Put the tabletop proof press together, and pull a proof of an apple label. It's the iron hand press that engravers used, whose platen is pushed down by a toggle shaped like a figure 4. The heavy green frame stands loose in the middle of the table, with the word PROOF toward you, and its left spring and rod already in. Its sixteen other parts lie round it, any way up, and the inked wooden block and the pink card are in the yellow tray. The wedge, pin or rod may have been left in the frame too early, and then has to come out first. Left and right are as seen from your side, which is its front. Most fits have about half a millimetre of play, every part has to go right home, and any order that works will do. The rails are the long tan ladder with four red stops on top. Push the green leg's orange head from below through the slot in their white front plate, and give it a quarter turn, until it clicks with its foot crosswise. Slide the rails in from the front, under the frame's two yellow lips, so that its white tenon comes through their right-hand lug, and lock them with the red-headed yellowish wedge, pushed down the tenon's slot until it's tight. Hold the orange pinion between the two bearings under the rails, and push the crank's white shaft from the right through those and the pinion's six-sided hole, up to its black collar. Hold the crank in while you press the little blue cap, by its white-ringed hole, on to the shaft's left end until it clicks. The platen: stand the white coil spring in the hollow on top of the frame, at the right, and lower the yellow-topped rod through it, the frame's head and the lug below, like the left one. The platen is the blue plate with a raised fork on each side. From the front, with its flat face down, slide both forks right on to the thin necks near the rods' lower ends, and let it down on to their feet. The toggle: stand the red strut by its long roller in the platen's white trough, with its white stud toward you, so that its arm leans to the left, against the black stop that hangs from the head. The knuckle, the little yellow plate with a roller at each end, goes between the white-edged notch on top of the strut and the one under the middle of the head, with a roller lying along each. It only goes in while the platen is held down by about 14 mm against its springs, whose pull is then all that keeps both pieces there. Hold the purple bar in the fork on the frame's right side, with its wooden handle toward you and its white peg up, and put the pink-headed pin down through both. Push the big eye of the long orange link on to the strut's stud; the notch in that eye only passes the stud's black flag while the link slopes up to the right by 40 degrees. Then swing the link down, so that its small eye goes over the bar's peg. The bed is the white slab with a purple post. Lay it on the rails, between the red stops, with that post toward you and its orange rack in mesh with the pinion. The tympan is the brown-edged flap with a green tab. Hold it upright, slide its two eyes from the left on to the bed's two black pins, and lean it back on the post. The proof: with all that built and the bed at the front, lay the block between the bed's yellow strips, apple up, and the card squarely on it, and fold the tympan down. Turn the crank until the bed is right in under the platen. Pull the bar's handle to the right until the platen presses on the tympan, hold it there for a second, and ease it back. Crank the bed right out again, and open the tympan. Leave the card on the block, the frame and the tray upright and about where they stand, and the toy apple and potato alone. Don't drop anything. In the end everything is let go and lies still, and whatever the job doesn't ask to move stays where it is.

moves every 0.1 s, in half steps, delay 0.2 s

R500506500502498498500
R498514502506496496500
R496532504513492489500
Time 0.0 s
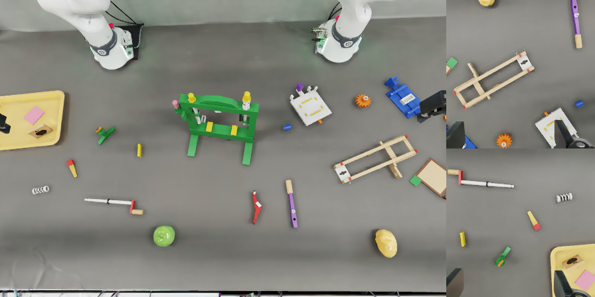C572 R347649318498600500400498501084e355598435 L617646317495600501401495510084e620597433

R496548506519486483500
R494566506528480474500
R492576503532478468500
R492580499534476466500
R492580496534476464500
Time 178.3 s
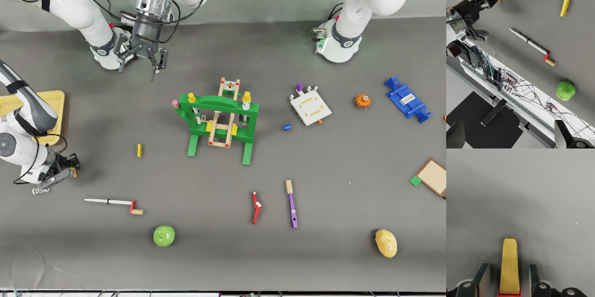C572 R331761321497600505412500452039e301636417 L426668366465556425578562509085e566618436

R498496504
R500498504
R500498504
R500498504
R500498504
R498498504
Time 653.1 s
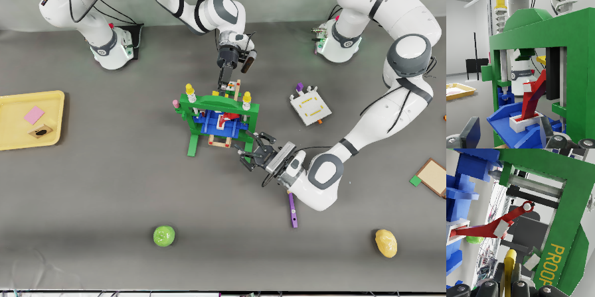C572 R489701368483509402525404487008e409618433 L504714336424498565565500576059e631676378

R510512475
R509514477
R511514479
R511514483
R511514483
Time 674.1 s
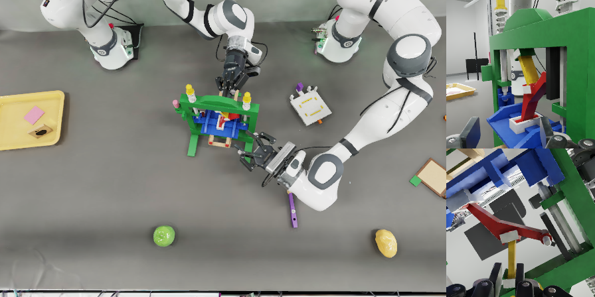C572 R494702367479504402583447480014e416624434 L504714336424498565565500576059e630676378

R479460585518530495500
R478458589520532495500
R478456593522532497500
R483468571520524499500
R483470571520524499500
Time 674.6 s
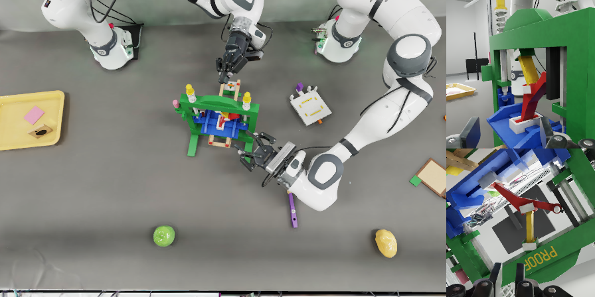C572 R491695382464513408575445463014e416623439 L504714336424498565565500576059e630676378

R479470575522528499500
R477466585524530500500
R478462593528536496521
R478460599530542494521
R485474573524532496519
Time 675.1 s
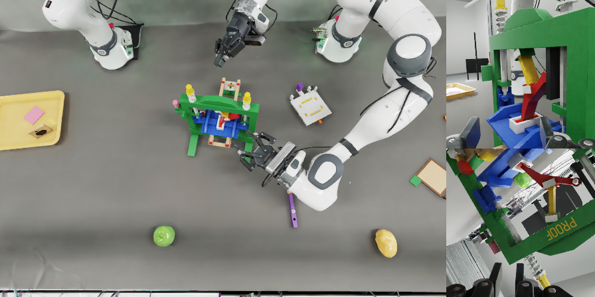C572 R486689395450522416566447446015e417623443 L504714336424498565565500576059e630676378

R488484559523536491506
R485496551525540490500
R481502553525548486500
R481500553525552484500
R483500553525554482500
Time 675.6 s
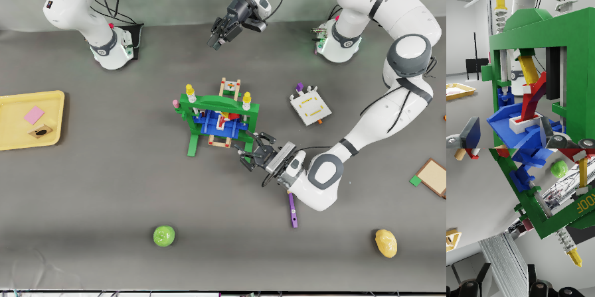C572 R481681406435534432549451428035e418624445 L504714336424498565565500576059e630676378

R485498551525554482500
R485498547525554482500
R485498545523554479500
R486500539521554479500
R486500535519554479500
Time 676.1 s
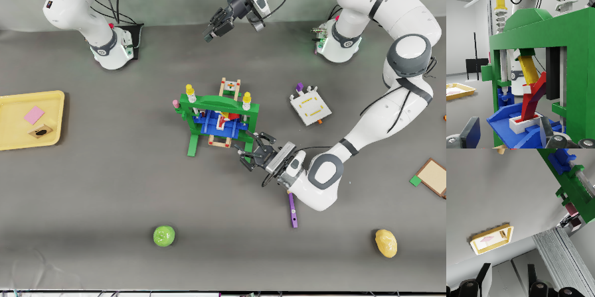C572 R476678413422548460518456412035e420627443 L504714336424498565565500576059e630676378

R486498531519552479500
R486496531517552479500
R484492531515552479500
R484488531515552477500
R484488529514552475500
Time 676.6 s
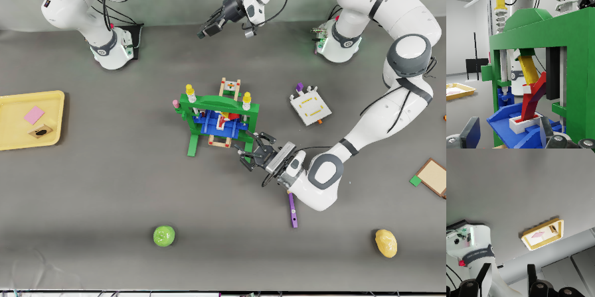C572 R471678417420559492483465408035e418626436 L504714336424498565565500576059e630676378

R480488527512550475500
R474490524509550477500
R471494522509552479500
R469496522507552480500
R469498520507554480500
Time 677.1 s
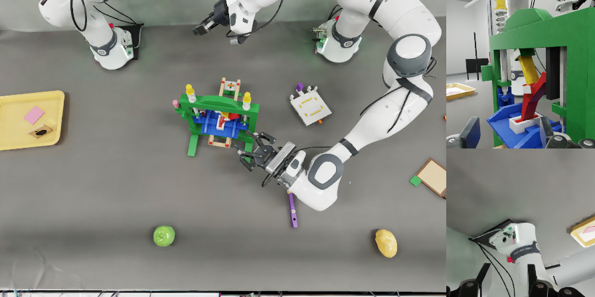C572 R469676420431569522449476417035e409620430 L504714336424498565565500576059e630676378

R471500518507554480500
R471500518507554480500
R473498518505554480500
R473498518505556478500
R475496518505556478500
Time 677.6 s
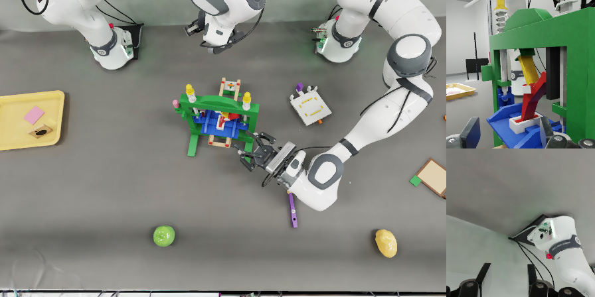C572 R464676420449573545423486437035e394610429 L504714336424498565565500576059e630676378

R475496514505558478500
R477498511505558478500
R480500507505558478500
R482500503505560478500
R484500501505560478500
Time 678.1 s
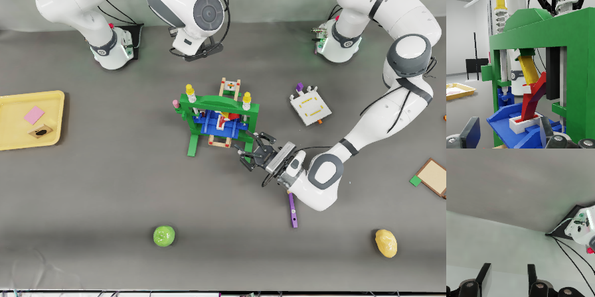C572 R460675420474575561406496465035e381601437 L504714336424498565565500576059e630676378

R484498497503560478500
R486496495503560478500
R486494495503562478500
R488494493503562478500
R487494489503562478500
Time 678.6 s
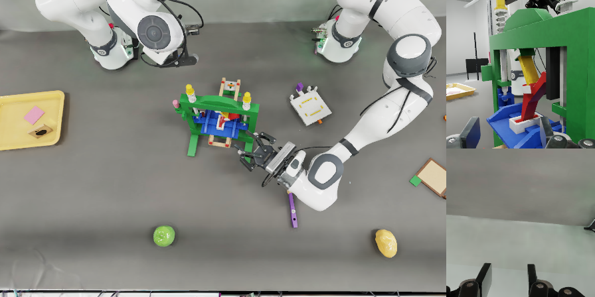C572 R456677419503572569400505498035e370596448 L504714336424498565565500576059e630676378

R487494485503562478500
R487494481505562478500
R490494475506562476500
R490494471507562478500
R488494467507562478500
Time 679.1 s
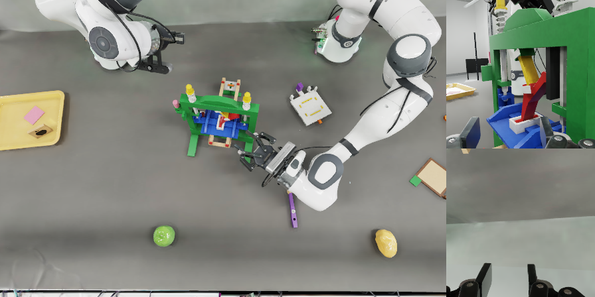C572 R453678416532568566406513532035e363595460 L504714336424498565565500576059e630676378

R488492465507562478500
R486490463507562478500
R486490463507562478500
R484488463507562478500
R483490455507560480500
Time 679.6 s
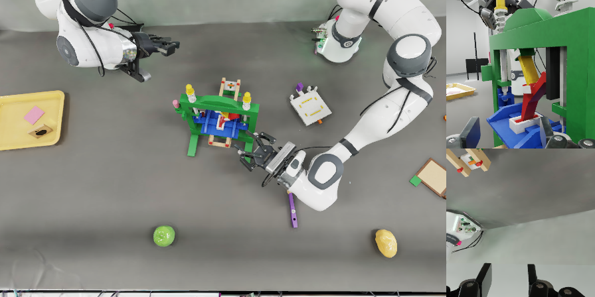C572 R450680411559559555424517563035e358595470 L504714336424498565565500576059e630676378

R481494447507560480500
R482498431509560479500
R481504417511560479500
R480510405513558479500
R480514399513556479500
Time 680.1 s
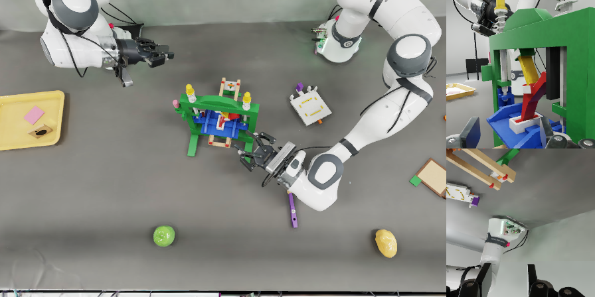C572 R447683403579549536451517585035e355596477 L504714336424498565565500576059e630676378

R487508415509544483500
R488512411509542483500
R488516403509542481500
R489514415507536484500
R485520413507536484500
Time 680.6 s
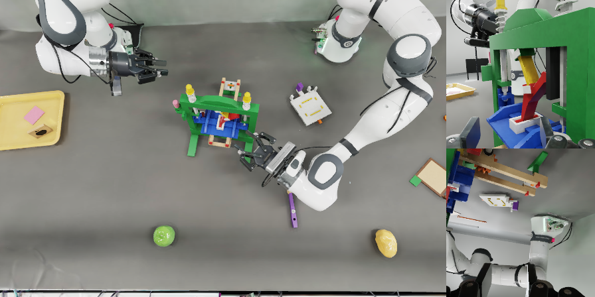C572 R444687389590540516479511597035e355596475 L504714336424498565565500576059e630676378

R485520413505536484500
R485518413505536484500
R486512431501528488500
R488510437501526490500
R488504441499524492500
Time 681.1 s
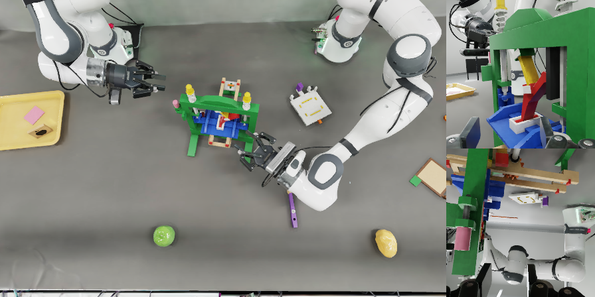C572 R443691378595532501498504600035e356595467 L504714336424498565565500576059e630676378

R490502441499524492500
R489500445499522492500
R489500449498520494500
R489500453496516494500
R489500453496516494500
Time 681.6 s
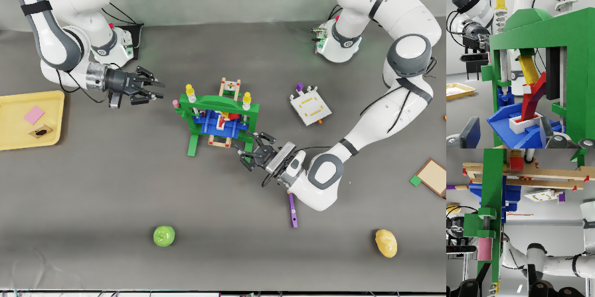C572 R442693372595529492508500600035e357594463 L504714336424498565565500576059e630676378

R489500451496516494500
R489500449496518494500
R491500455494514496500
R493498459494512498500
R492496463494510498500
